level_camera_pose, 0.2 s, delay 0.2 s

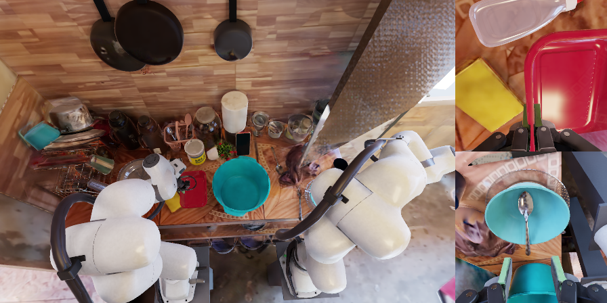R 561 977 374, -42 91 6, -11 1 -99, 50. L -255 1116 410, 15 99 1, 99 -15 8, 8. Camera 1210, -2 87 49, 100 2 0
R640744344458591506489501401050 L436779353515599501599485508008

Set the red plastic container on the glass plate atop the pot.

R640745343458591506489501401050 L433778353515599501598485511000
